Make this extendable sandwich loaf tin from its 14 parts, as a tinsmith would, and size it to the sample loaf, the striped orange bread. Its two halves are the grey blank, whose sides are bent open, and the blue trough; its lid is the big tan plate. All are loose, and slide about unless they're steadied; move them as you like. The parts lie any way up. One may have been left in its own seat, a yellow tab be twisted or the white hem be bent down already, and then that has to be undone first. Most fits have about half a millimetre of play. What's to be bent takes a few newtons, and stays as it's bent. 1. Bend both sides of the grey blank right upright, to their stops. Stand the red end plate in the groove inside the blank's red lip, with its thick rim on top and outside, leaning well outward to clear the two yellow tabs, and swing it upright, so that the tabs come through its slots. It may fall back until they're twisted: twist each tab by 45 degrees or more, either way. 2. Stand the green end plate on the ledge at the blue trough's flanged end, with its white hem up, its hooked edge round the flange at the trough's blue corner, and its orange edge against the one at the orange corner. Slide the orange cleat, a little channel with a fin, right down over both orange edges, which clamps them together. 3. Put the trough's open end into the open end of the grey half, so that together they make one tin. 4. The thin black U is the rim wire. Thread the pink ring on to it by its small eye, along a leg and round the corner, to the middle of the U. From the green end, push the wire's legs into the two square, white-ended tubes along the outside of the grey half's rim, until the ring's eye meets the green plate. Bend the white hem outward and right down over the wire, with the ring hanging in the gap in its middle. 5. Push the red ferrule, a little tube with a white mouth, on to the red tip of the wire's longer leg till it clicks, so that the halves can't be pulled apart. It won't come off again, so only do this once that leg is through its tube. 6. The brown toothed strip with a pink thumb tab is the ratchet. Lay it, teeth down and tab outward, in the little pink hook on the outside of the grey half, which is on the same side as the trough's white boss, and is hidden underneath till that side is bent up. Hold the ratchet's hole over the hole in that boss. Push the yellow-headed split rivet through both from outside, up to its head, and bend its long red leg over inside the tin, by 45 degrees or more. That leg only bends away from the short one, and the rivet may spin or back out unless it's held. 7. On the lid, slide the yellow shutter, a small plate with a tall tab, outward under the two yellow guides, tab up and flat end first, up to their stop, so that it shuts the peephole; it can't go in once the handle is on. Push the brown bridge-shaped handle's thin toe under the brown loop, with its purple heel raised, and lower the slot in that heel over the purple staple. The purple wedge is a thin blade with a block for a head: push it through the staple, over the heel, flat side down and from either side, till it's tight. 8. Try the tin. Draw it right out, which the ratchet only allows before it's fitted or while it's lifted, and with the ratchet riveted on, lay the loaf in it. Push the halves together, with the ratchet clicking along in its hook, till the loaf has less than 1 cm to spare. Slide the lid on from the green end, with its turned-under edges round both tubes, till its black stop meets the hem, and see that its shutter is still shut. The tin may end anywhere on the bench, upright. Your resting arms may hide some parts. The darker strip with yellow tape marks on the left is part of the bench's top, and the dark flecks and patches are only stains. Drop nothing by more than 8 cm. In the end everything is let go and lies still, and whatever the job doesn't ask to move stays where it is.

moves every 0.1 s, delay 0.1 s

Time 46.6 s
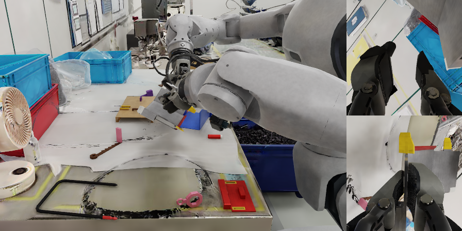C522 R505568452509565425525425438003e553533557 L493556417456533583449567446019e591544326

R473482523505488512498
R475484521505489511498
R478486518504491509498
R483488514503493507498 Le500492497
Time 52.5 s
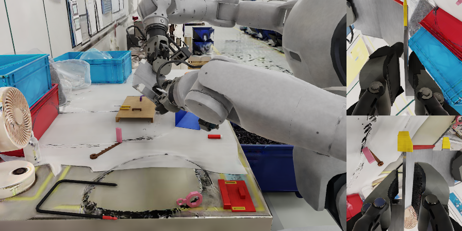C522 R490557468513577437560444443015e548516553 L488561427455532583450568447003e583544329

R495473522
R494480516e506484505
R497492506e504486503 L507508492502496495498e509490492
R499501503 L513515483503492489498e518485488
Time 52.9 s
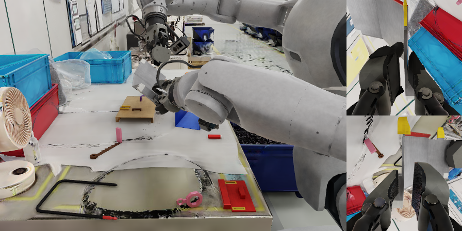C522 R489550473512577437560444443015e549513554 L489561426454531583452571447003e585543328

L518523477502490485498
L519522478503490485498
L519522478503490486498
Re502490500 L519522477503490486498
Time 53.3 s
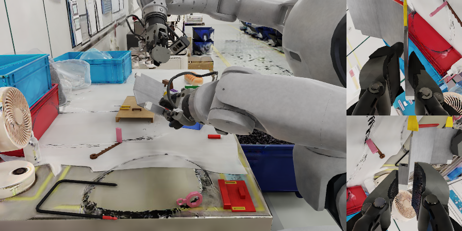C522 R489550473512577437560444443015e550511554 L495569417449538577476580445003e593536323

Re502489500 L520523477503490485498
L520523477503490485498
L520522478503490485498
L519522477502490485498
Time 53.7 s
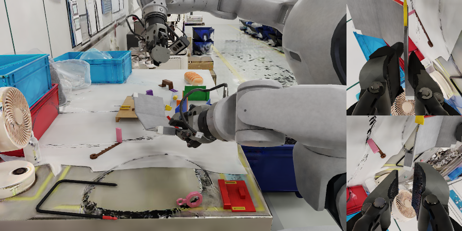C522 R489550474512577437560444443015e550509554 L502577407447545572502585448003e600529320

L519522477502490485498
Re502490499 L519522478503491486498
Re502489499 L514516487502495491498
L511514489501495493498
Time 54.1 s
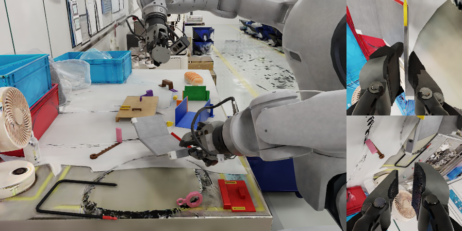C522 R489550474512577437560444443015e550508554 L508585399447552567523585452003e605521319

L511514490501495492498
L512515489501496492498
L508509494501498495498
L504509496
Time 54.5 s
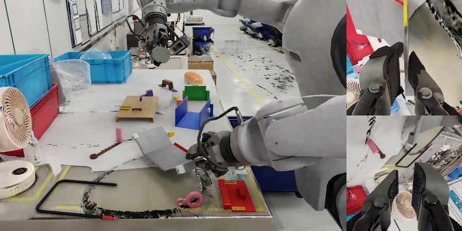C522 R489550474512577437560444443015e550506554 L511589396447555565533583456003e606519318

Re502490499 L503511498
Re502490499 L503512499500499499498
L503510500
L503508500
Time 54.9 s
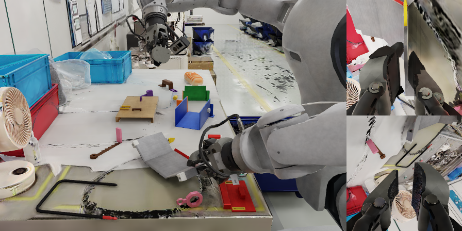C522 R489550474512577437560444443015e551505554 L512592395447556564534583456003e606520318

L503508500500500498498
L502508500
L502508500
Re502491499 L502506500
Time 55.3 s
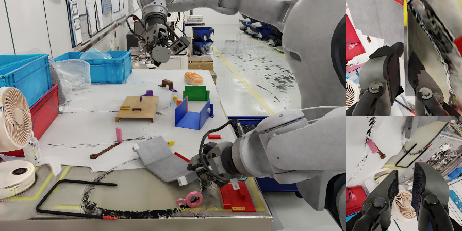C522 R489550474512577437560444443015e551504553 L512594395447556564536583456003e606521318

Re502492499 L502503500
L502502501
L502502501
L502502501
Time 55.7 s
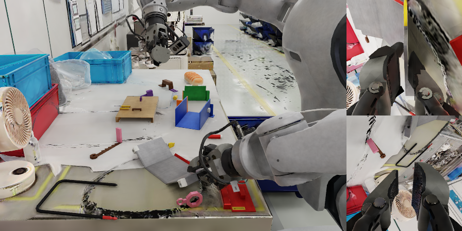C522 R489550474512577437560444443015e551503553 L512595395447556564536583457003e606521318

L502502500
L502501500
hold
hold
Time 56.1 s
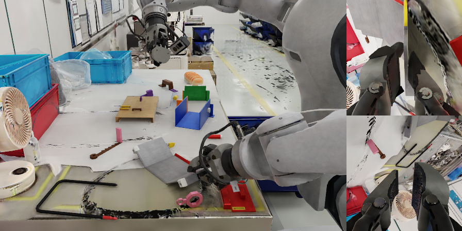C522 R489550474512577437560444443015e551503553 L512595395447556564535583456003e606521318

hold
L501500500499500499498
L500500501498500498498
L500500501497500497498
L499499501497500498498
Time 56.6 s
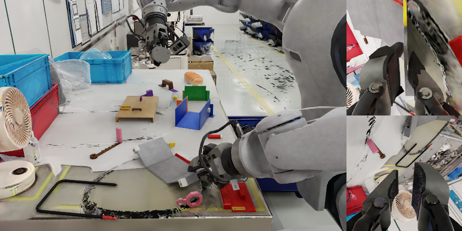C522 R489550474512577437560444443015e551502553 L512595395449559562537581454003e605521318

L499499501497500498498
L499499501497500498498
L499499501498500498498
L498499501498500497498
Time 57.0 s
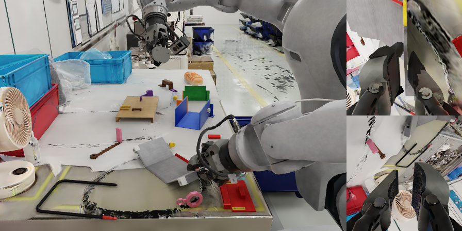C522 R489550474512577437560444443015e551502553 L512594395450562560539578451003e605522319

L498499501497500497498
L499499501497500498498
L499499501496499497498
L498498502494499495498
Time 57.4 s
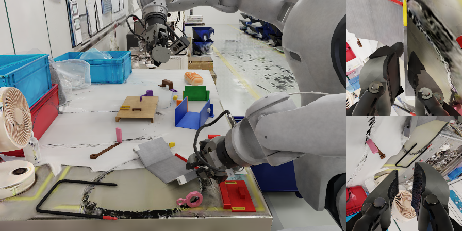C522 R489550474512577437560444443015e551502553 L512594395453567557542574448003e603524319

L497498502494500494498
L497498502494500494498
L497497503491500492498
L496496504488500490498
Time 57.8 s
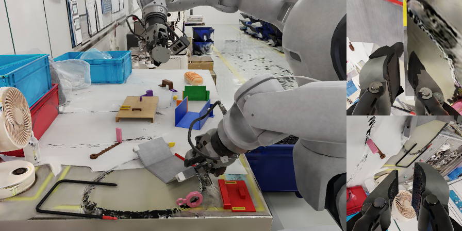C522 R489550474512577437560444443015e551502553 L511593396460577549549563440003e598528320

L495496505488500490497
L494496506488500490497
L494497506487500489497e448440508
L495497502484500487497e442419517
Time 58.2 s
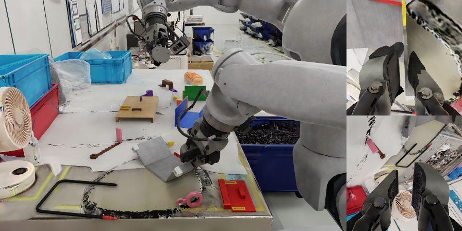C522 R489550474512577437560444443015e551502553 L510591399470587538555549432003e585526324

L496497497483500488497e447422522
L495497491482499489497e454426526
L495498486483498490497e462434528
L496498486485498492497e471448528
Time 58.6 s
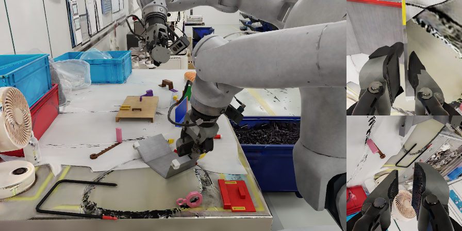C522 R489550474512577437560444443015e551502553 L509590402482595526560531426003e571509330

L495499489489499495497
L496500495492500497497
L497501497494500497497
L497501498494500497497
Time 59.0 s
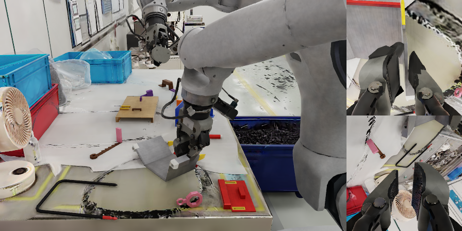C522 R489550474512577437560444443015e551502553 L508590401488598515562519424004e563496339

L497501498494500496497e487479521
L497501498494500496497e487480523
L497501498494500497497
L498501498494500497497
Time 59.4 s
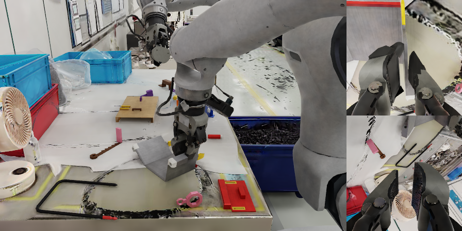C522 R489550474512577437560444443015e551502553 L508590402493599509562511423003e559489347

L498502498494500497497e489484524
L498502498494500496497e489483526
L498502498494500496497
L498502498494500496497
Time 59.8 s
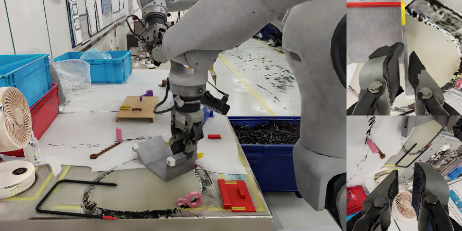C522 R489550474512577437560444443015e551502553 L507589402498600502563503422003e555484356

L498502498495500497497e492488525
L498502498495500497497
L498502497494500497497
L499503497494500497497
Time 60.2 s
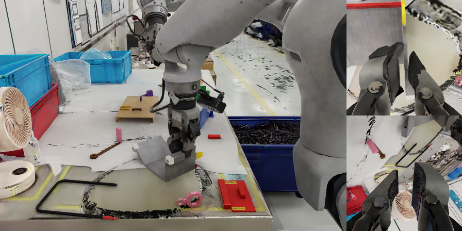C522 R489550474512577437560444443015e551502553 L506589403503600496563495422003e553481365

L499503497495500497497
L498503498495500497497e495492527
L499503497497500499497e498490524
L499503497
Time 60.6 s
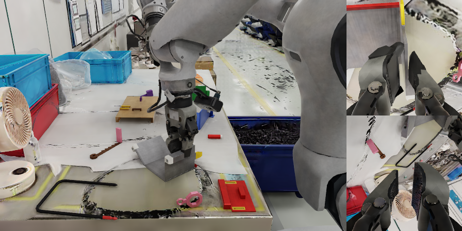C522 R489550474512577437560444443015e551502553 L506589403507599491563489423004e552478371

L501502495504500504497
L502501494508500508497
L503501494506500506497e512485498
L504501493e505487511
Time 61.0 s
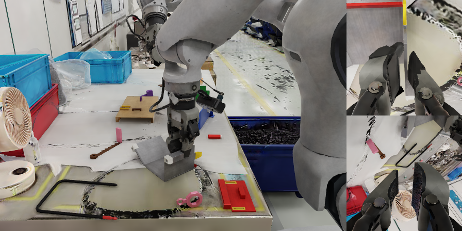C522 R489550474512577437560444443015e551502553 L506589403499600501563502422003e554475370

L503501493
L502501496
L501501498
L501501498
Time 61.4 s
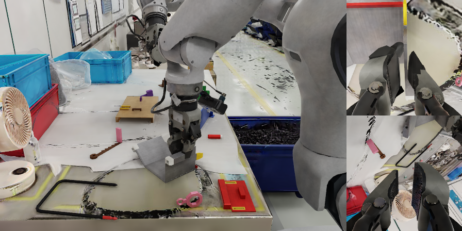C522 R489550474512577437560444443015e551502553 L506589402499600500563501422003e556473372

L501501498
L501501498
L501501498
R500503497504505502500 L501501498499500500514
R499507495509509504500 L501501498499500500513
R502507494511509505500 L501501498499500499510e500494514
R501507495512509506500 Le501492518
R502507494512509506500 L498489499
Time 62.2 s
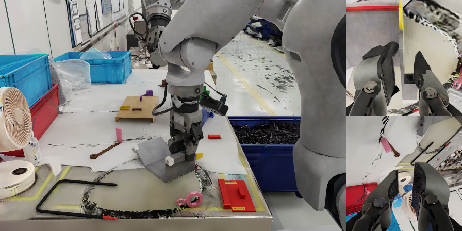C522 R488553471499586448553457427015e552498552 L507590401500600499563499422014e556471374

R502508494511509506500 L499481500
R502507494510508505500 L500472495
R502507494509507504500 L501468489e520478505
R502505495506504503500 L500475490e517481510
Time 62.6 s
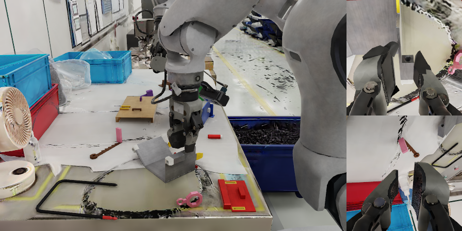C522 R488556469487592462545472415015e552494550 L507580399500600500563500422014e560467374

R502505495506504503500 L502481481
R500506496507506504500 L505483473
R501507494507505504500 L505481468
R501505496505503503500 L503486479
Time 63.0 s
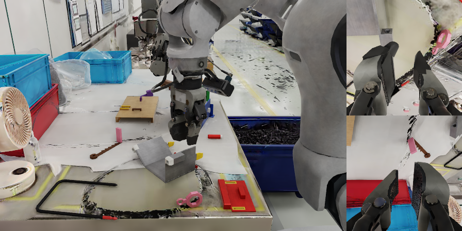C522 R489558467480594472539481410015e551492546 L508573390500600499562499422014e567462373

R501506495505504503500 L504486479e514489503
R500509494506507505500 L506483474e517488502
R502511491507507505500 L505480466
R504508493505504503500 L503486479
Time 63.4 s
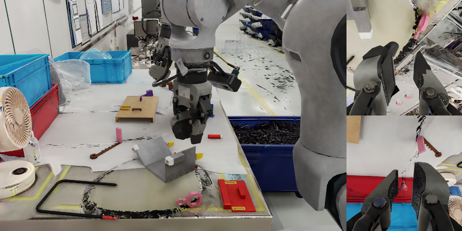C522 R488561465472594482531491406015e549490542 L510567379500600499562499422014e572459370

R503508492503503501500 L504485479501499501500
R501510492502504500500e496494484 L506482474
R502511490503504499500e496493481 L506479467
R500507496503503500500 L504485478
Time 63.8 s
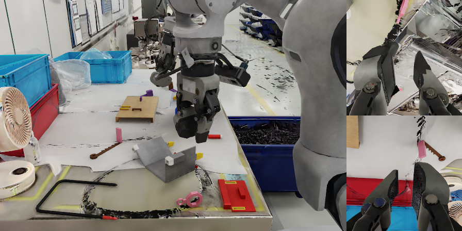C522 R489564462471595487526495404015e547489536 L511561370499600499563500422014e577457366

R500508493500503497500 L501492491
R501512491498504493500 L501497499
R502514488496504488500e494502483 L501498500
R502514487493503485500e494503484 L501498500
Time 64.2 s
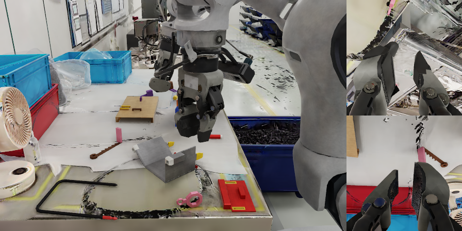C522 R490568458480597485521489403015e545491532 L511560367499600499563500422014e579457365

R498513491493503486505 L501498500
R499513492492503485505 L501498500
R501512492491503486500
R500510493492504488500
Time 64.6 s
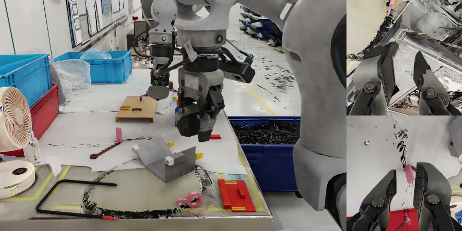C522 R489573454498596473514474405019e542494528 L511560367499600500563500422014e579456365

R501509493491503488500
R500508493490503488500
R501509494490504488500
R500508494490504488500
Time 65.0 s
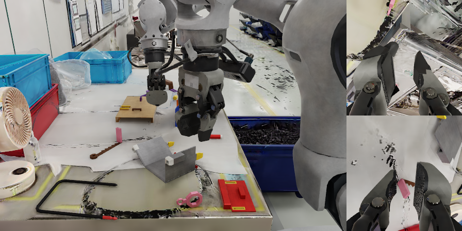C522 R489575451512591460505459409019e539502528 L511560367499600500563500422014e579456366

R500508494489504489500
R500508494489505490500
R501509494488506491500
R500508494488506492500
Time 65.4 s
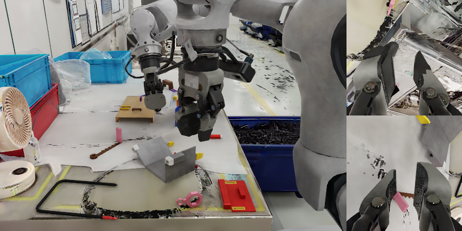C522 R489578448521581445493445417019e538509530 L512560367499600500563500422014e579456366

R500509494488507493500
R499509494487508494500
R500509495487509495500
R501509495487510496500
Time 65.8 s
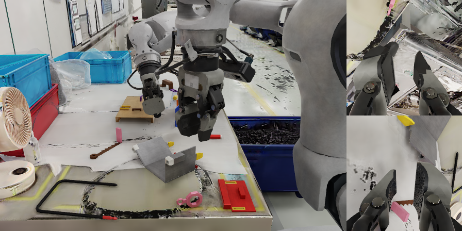C522 R488581446519568429480432429019e539517535 L512560367499600500563500422014e579456366

R502507495488509497500
R502507497490507497500
R501506497491506498500
R501505497492506498500
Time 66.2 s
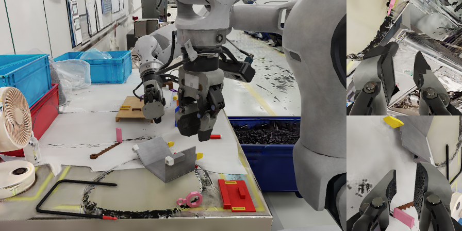C522 R489584444512556418472423443019e541524540 L512560367499600500563500422014e579456366

R501505497493506498500
R501505497492506498500
R501504498494505498500
R501503501499514479500
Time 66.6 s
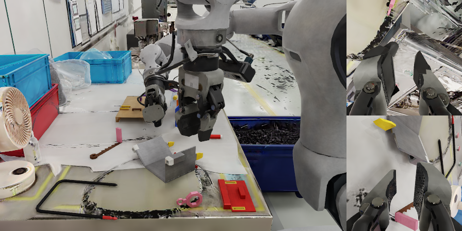C522 R489586442506548412466418453019e543529543 L512560367499600500563500422014e579456366

R501500501503523460500
R501499501504526454500
R500499500504527454500
R500500500503527454500
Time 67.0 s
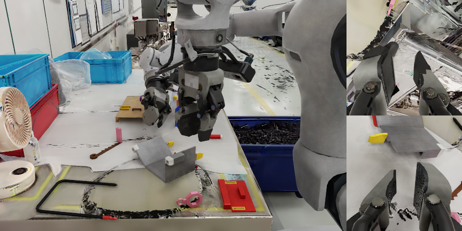C522 R488586442503547412412460475019e543531544 L511560367499600500563500422014e579456366

R502500501503527452500
R503501502504528448500
R503502502506530444500
R503501502506533439500
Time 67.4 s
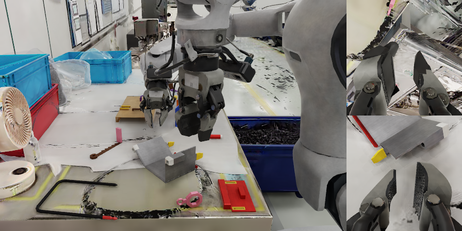C522 R487586442500547412401513507019e543531544 L511560367499600500563500422014e579456366

R505501501506534435500
R507501501506535431500
R509500501505535430500
R509498500503523452500e502511502
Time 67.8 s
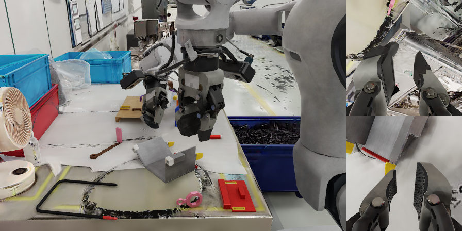C522 R486587443499551414446572544019e543530544 L511560367499600500563500422014e579456366

R507497499500508479500e502510502
R502498499498502496500
hold
hold
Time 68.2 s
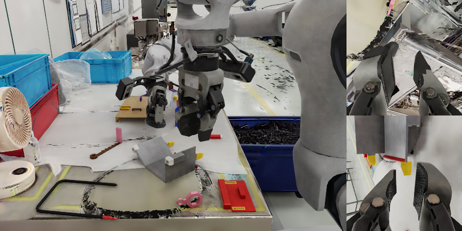C522 R488586442502551414463580547019e543532544 L511560367499600500563500422014e579456366

hold
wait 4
R501506490
R502511482
R504512479
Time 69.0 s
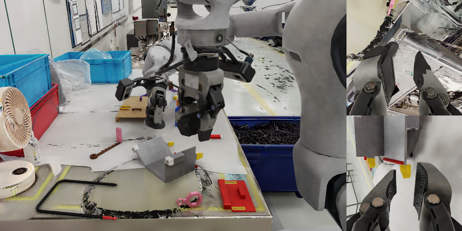C522 R488588439501550414463581547019e543533542 L511560367499600500563500422014e579456366

R503509485
R502508488
R502508489
R503508490
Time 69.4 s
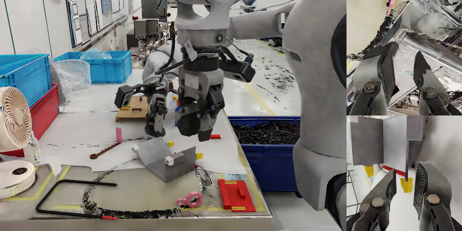C522 R488591434501550414463581546019e541535538 L511560367499600500563500422014e579456366

R502507492
R502506494
R501504495
R501504495
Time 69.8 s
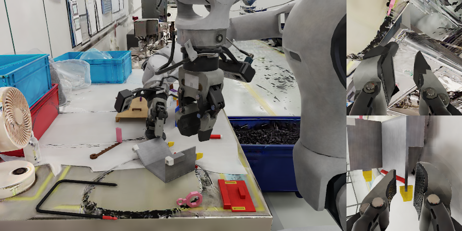C522 R489592432502550414463581546019e540536536 L511560367499600500563500422014e579456366

R501505495
R502505494
R502504496500499500481
R501502498500499500481
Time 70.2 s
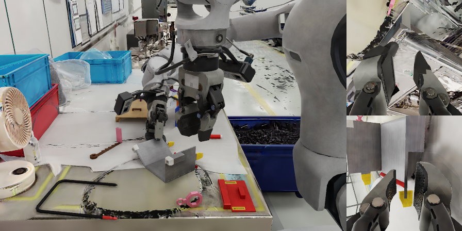C522 R489593430502550414463581546010e540536535 L511560367499600500563500422014e579456366

R501502500500500500491
hold
hold
hold
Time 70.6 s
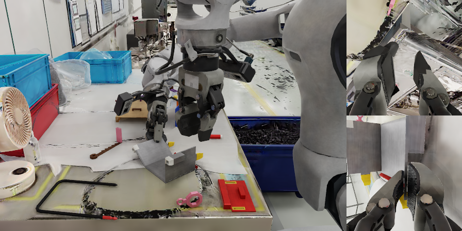C522 R489593430501550413463581546003e540536535 L511560367499600500563500422014e579456366

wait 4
R502499499506499504498
R503498498511499509498
R504496497514499511498
R505496497514500511498
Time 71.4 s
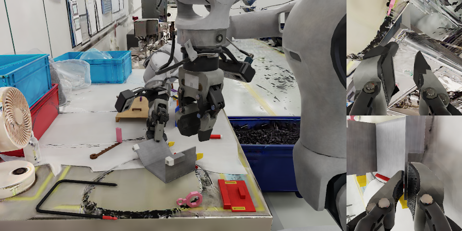C522 R489592429496560420456571555003e539531535 L511560367499600500563500422014e579456366

R505496497514499512498
R505496497513499512498
R505497496514499511498
R505498496514499511498
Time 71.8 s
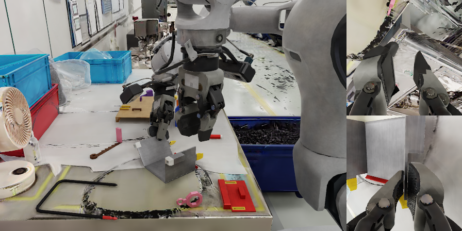C522 R491590427486573433447552567003e538523533 L511560367499600500563500422014e579456366

R505498495514499511498e497487487
R505498495514499511498e497488486
R506499495513499511498
R506500495513499511498
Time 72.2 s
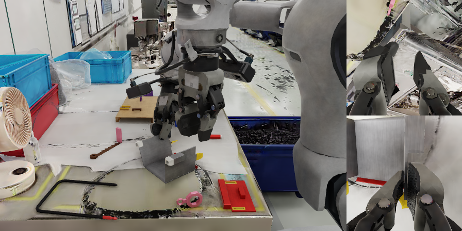C522 R492588425474582448441529575003e536517527 L511560367499600500563500422014e579456366

R506500495514500511498
R506501495514500512498
R506501495514499512498
R506502495514499511498
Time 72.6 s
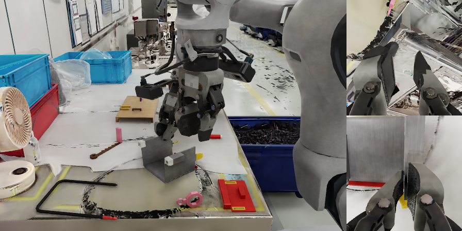C522 R494587422461585464438505579003e536511518 L511560367499600500563500422014e579456366

R505502497509499506498
R504503498508499505498
R504503498509500506498
R504503497508500506498
